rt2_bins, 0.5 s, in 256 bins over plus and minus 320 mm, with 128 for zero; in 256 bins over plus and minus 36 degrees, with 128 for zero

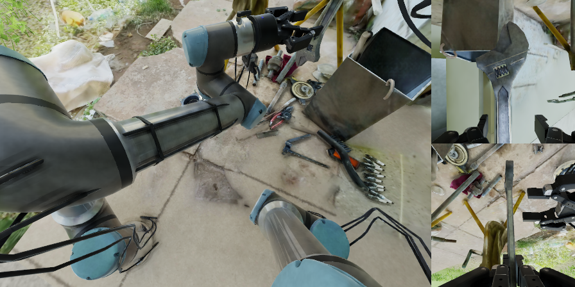R 506 -290 596, 73 24 -64, -32 95 0, 11. L 509 -249 475, 31 -95 0, 95 31 0, 62. Camera 64 11 736, 41 -4 -91, -4 -100 2

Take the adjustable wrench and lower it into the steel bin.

0 104 86 145 124 122 145 255 118 159 128 128 128 128 78
